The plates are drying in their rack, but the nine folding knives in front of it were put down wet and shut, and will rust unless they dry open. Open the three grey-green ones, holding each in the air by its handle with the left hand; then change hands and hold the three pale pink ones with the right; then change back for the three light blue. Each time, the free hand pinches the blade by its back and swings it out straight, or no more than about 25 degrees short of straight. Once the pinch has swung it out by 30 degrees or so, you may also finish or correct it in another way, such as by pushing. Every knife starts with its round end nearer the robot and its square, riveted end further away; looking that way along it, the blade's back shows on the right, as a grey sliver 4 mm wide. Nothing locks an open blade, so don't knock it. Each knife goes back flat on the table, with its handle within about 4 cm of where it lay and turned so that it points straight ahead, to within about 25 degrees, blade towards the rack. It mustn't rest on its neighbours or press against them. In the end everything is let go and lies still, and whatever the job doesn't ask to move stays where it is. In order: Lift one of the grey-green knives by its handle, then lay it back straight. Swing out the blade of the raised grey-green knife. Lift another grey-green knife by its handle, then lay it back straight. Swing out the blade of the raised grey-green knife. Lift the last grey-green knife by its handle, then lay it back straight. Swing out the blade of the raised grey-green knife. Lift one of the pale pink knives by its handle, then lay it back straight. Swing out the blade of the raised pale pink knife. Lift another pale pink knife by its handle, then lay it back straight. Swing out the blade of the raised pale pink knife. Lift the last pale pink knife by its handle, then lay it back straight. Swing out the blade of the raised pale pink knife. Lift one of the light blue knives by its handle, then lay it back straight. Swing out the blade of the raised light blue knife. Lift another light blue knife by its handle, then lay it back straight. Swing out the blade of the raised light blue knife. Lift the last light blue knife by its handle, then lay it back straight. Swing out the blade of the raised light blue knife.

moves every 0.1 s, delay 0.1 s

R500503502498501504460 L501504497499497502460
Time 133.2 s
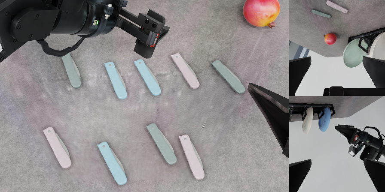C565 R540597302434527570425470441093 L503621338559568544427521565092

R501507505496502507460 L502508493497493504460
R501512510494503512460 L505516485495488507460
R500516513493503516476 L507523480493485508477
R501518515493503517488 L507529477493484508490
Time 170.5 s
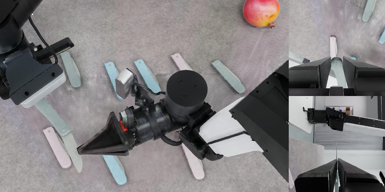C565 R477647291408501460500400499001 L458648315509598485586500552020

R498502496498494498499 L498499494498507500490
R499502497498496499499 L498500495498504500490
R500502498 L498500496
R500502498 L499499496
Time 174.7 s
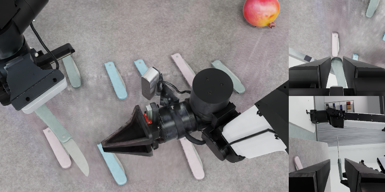C565 R488648295405502469495400507025 L459648312509598483583502556020

R526493524496517493500 L522505494500477499490
R527496524493517491500 L523505493500477499490
R528500523493517490500 L523505494500477499490
R528501523495518489500 L523506495500476498490
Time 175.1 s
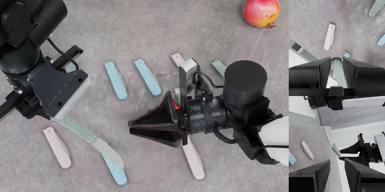C565 R499646302401510489487403520025 L466650309512598486565503576020

R528501523496519489500 L523506495501476498490
R529502523496519488500 L523506495501477498490
R529503524497519488500 L523506495501477498490
R529502524498519488500 L522507495500477498490
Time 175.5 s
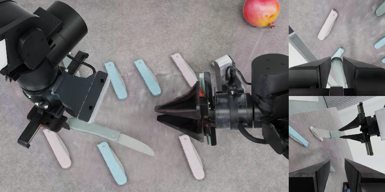C565 R510648309404525508479409535025 L473653306515598490542503591020

R530501525498519487500 L522508496501477498490
R530502526498518486500 L522508496501476499490
R531503526498518485500 L523507497501476499490
R532504525498518485500 L522508497501476498490
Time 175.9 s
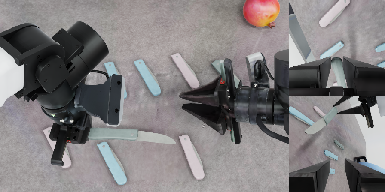C565 R521650316413542526475417550025 L480656302517598494516504599020

R532503525498517484500 L521510497501477498490
R532504525498516484500 L522510497502477499490
R532505525498515484500 L523509498502477499490
R533506525497514484500 L522509498501476498490
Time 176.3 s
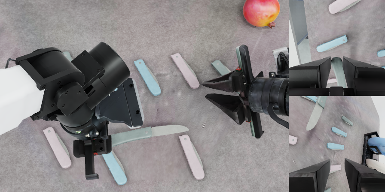C565 R532653322428560537472427563025 L487660299517598499488503599020

R533507524497514484500 L521510498501476498490
R533508524497513484500 L522510498502477498490
R533509524497513483500 L522510498502477498490
R532511524497513483500 L522510498502476498490
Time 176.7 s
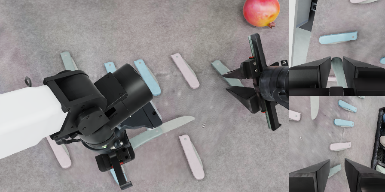C565 R542658329447575539471440574025 L493664296517599504462503592020

R532512523496512483500 L521511498502476498490
R530515522495512483500 L521511498502477498490
R529517520495511483500 L521510498502477498490
R524518517496510484500 L522510498502476498490
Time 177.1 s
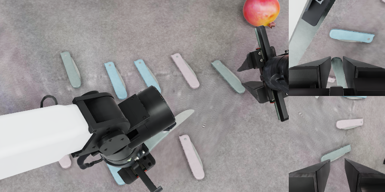C565 R552665334467587536472455585025 L499669293515599508438503578020

R520517515496509485500 L522511498502476498490
R514513513498507488500 L520510499502476498490
R511511511499505489500 L517509500502477498490
R509506510501504491500 L514507501503478498490
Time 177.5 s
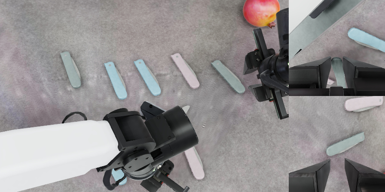C565 R557674336483594529473467591025 L506673291512599511419503558020

R508503510502503493500 L512506501503480498490
R506499510503502495500 L510504502503484498490
R506497510503501495500 L508503503503487498490
R506495510504501496500 L507504504503491499490
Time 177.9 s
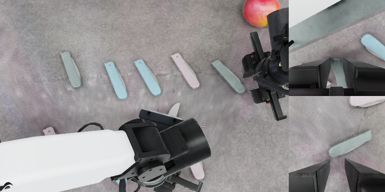C565 R557677336488596526474472592025 L508675289509599514408503539020

R506495510504501496500 L506505504503495499490
R505495509504501497500 L505507505503497499490
R505495509504501497500 L504508505503498499490
R505495509504500497500 L504506505503499499490
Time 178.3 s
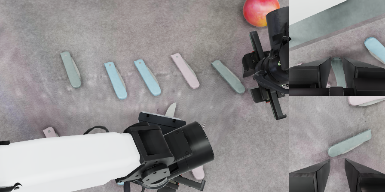C565 R557677336488596526475472592025 L509677289508599515406503534020

R505495509504500497500 L504504505503499498490
R505494509504500497500 L504504505503499498490
R505495509504500497500 L504504505503499499490
R505495509504500497500 L505503505503499499490
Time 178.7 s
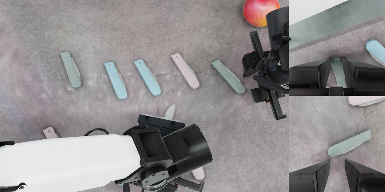C565 R557677336488596526475472593025 L509679289508599515406503534020

R505494509504500497500 L504502504
R505494509504501497500 L504502504
R505495509504501497500 L503502503
R505495509504500497500 L503502503
R505495509504500496500 L503502503
R505494509504500497500 L503501503
R505495509504500497500 L503501503
R505495509504500497500 L503501503
R505494509504500497500 L503502503
R505494509504500497500 L503501503
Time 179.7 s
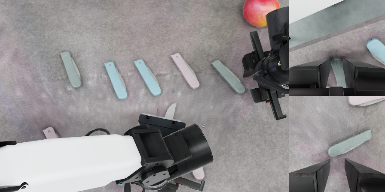C565 R557677336488596526475472593025 L509679290508598516406503534020

R505495509504500497500 L503501503
R505495509504500497500 L502501502
R505494510504500497500 L502501502
R505494509504500497500 L502501502
R505495509504500497500 L502501502
R505495509504500497500 L502501502
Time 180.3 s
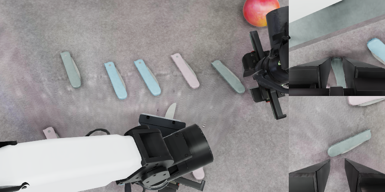C565 R557677336488596526475472593025 L510679290509598516406503534020

R505495509504500497500 L502501502
R505495509504500497500 L501501501
R505495509504500497500 L501500501
R504496507503500497500
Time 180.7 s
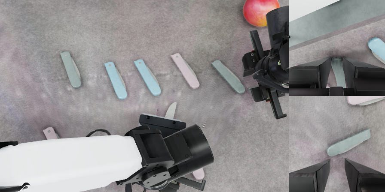C565 R558676337489596527474471592025 L510679290509598517406503533020

R503497505502500498500
R502498503
R501499502
R501499501
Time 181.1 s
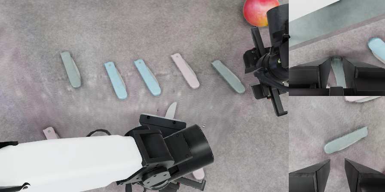C565 R558676338490595528474470592025 L510679290509598517406503533020

R501499502
R501501501501501499480
R502503501501501499480
R501506501501501499492
R500509500
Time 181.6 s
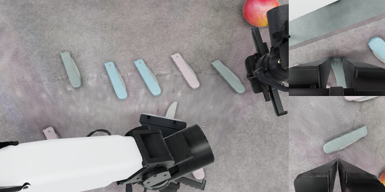C565 R558676339491595529474469592002 L510679290509598517406503533020

R499507499
R498505498
R496503497
R495502496
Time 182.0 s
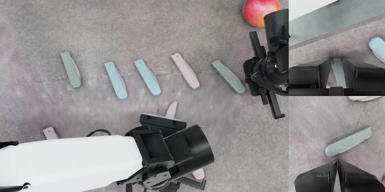C565 R558679338491595529474470592002 L510679290509598517406503533020

R495500496
R495500495
R494500494
R493500493
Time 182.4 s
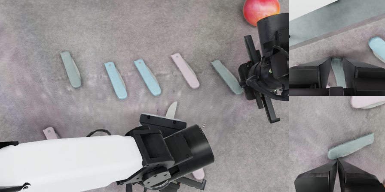C565 R556679336491595529474470592002 L510679290509598517406503533020

R491499493
R490500493
R490500494
R490500495
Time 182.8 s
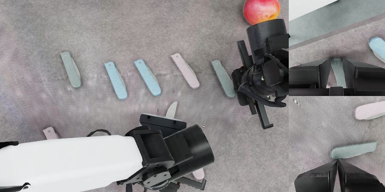C565 R552679333491595529474470592002 L510679290509598517406503533020

R490499496
R490500496500501500500
R492500497
R494500497
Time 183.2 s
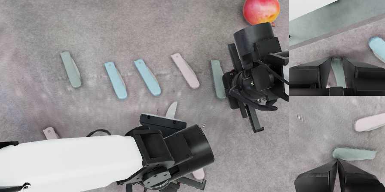C565 R547679331491595529474470591002 L510679290509598517406503533020

R496500498
R498500499
R503499499
R506498499
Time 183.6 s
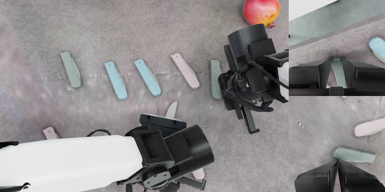C565 R546679331491595529474470592002 L510679290509598517406503533020

R511493498
R514489497
R512488497
R509489497
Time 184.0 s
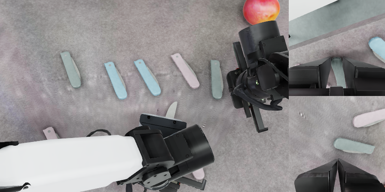C565 R550676331492595530475469592002 L510679290509598517406503533020

R504493499
R501497500
hold
hold
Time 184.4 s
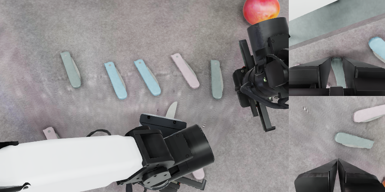C565 R551674330492595529475470592002 L510679290509598517406503533020

R500498506503500503515 L500500500500500500517
R501498512507502506515 L500500500500500500517
R504498520512503509508 L500494500500500500513
R505498525515504511500 L498488500
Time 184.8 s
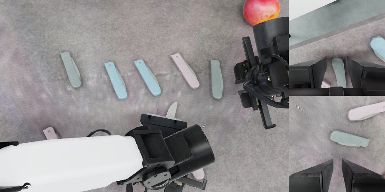C565 R552674333488593534478464591015 L510679290509598518406503533034

R507494528517504512500 L501484503501500500500
R508491528519504513500 L505483507502499499500
R510489524519503511500 L512486517504498499500
R510486521519503510500 L518488526505497500500
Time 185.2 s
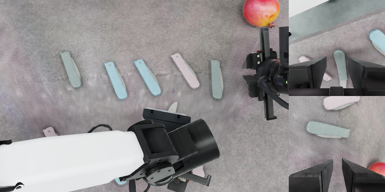C565 R556673342477582553490444582016 L512674292510598519406503533035

R507488515514501507500 L514493521504498500500
R506487512513501506500 L513497521503498501500
R507487509513501505500 L518497525503499501500
R509486509514501505500 L521497530504498500500
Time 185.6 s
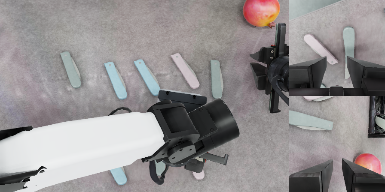C565 R559669347473569567498430572016 L520672302510596525404503529035

R506489507510500504500 L511498519503499501500
R505488505511500503500 L511500518503500501500
R507487504512500504500 L517500523503500501500
R510484504514500504500 L521501530504499500500
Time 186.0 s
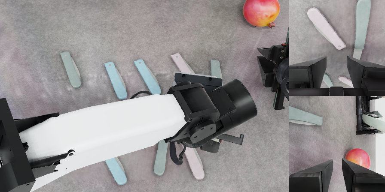C565 R563666349471559576502422562016 L527672310510595529404502528035

R506487504511499503500 L511501519
R506485501512499502500 L511502518503499501500
R510481499515499502500 L518502523504498501500
R509482499514499502500 L514503521504498501500
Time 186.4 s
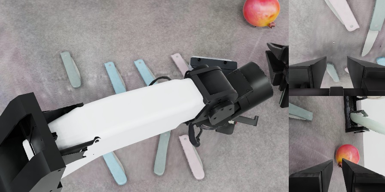C565 R566662350469547583506414551016 L534672319511594534403502526035

R509479496517499501500 L509505518503498502500
R510476492519498501500 L511504518504498501500
R512477488521498499500 L509505515504498501500
R510480485522497498500 L505506511503499501500
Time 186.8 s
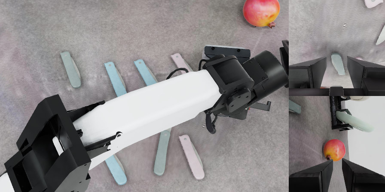C565 R571656347469529591507406533016 L540674327510592539403501523035

R504487490515498498500 L501503505
R501483491512498497500 L500502503
R501483490511498497500 L500501502
R501485489510498498500 L500501502
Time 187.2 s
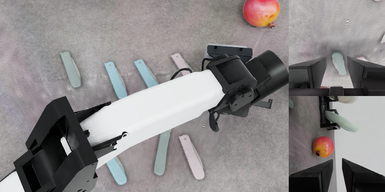C565 R574652344469514594505402517016 L541675329509591541403500522035

R500486491509498498500 L500502502
R498490494506498499500 L500502502
R498492494505498499500 L499501502
R499493493504498498500 L499501502
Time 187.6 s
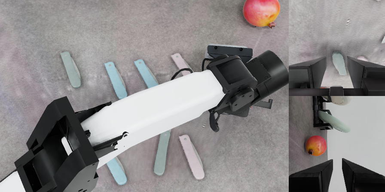C565 R575648341468507595503400508016 L541675329509591541403500522035

R499492492505498498500
R498492493505499498500
R498493494505499498500
R498494495504499498500
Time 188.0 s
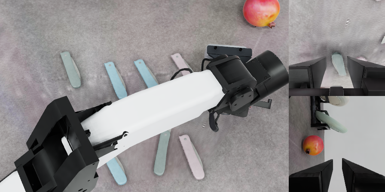C565 R576646340468504595502400504016 L541675329509591541403500522035

R498495496503498499500
R498497497
R497497497
R497497498
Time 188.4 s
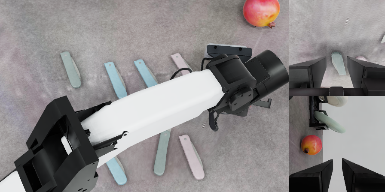C565 R576646339467502595501400503016 L541675329509591541403499523035

R497497498
R497497498
R497497498
R497497498
R497497498
R497498498
R498498498
hold
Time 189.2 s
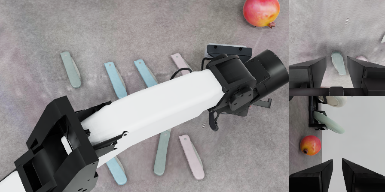C565 R576645339467501594501400502016 L541675329509591541403499523035

hold
hold
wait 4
L500503500
L500506500
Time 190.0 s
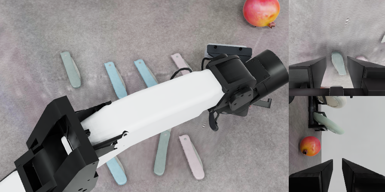C565 R575645338466501594501400501016 L541675329509591541403499523035

L500505500
L501505500
L501506500
L500507500
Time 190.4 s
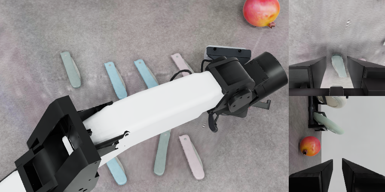C565 R575645338466501594501400501016 L541677329509591541403500522035

L500505500
L500503500
L500502500
hold
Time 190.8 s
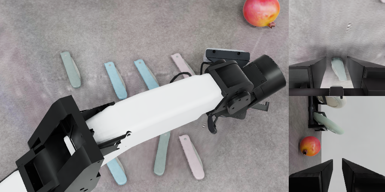C565 R575645338466501594501400501016 L541679329509591541403499522035

hold
hold
L499501499500500500466
L500500499500500500466
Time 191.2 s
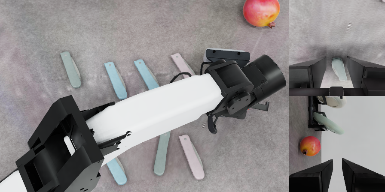C565 R575645338466501594501400501016 L541679330509591541403500522028

L499501499499500501480
L498501499499500501482
L498501498499500501482
L499500498499500501482
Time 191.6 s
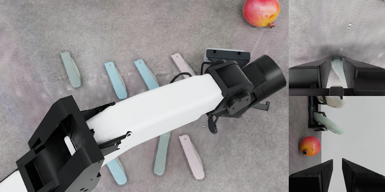C565 R575645338466501594501400501016 L541679330509590542403500522019

R496501500 L498496499
R491501499 L499492499
R482501497500498500500 L495489498500503500490
R476501496500497500500 L492488497500507500490
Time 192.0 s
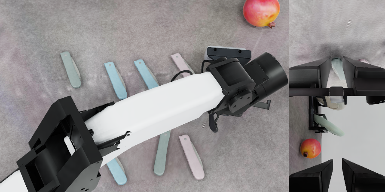C565 R572645338465501594501400502016 L541678329508591541403499523019

R470501495 L487479496500512499490
R467501494500499500500 L484469496501516498490
R478500497 L490474498501513497490
R480500498500500500500 L488476497500512497490
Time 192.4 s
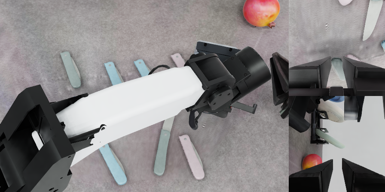C565 R560646335460502592500400502016 L534671328513591540407497536019

R474500498500499500500 L481477493499513499490
R472500498 L479473494500513499490
R471501498500500500500 L479471495501513498490
R469501498500500500500 L476474493500514498490
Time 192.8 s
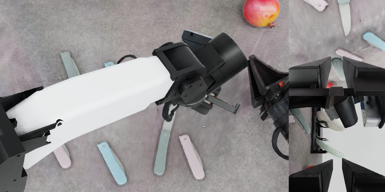C565 R549646334457502590500400502016 L525663326518591537413497549019

R470501498500499500500 L477477493500513498490
R471501497 L477479493500513498490
R469501495500500500500 L475481491500514498490
R468501494 L474481492500514498490
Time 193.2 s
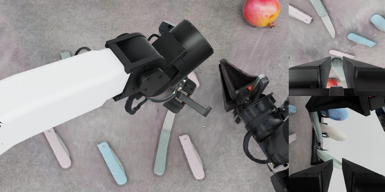C565 R536646332454502589499400502016 L514656324524591533422498562019

R469501491500500500500 L473482492500514498490
R470501487500500500500 L471485491500515498490
R472501487 L472487491500514498490
R473501485500500500500 L473489491500515498490
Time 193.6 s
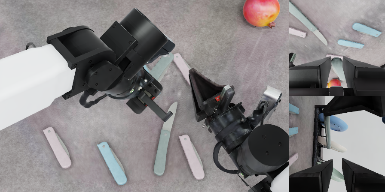C565 R522646327451501587499400501016 L502651322528591529433497574019

R473502483500499499500 L474491490500516498490
R478502486 L480493491500514498490
R478502488500500499500 L484494492500514498490
R477504489499500499500 L487495492499513498490
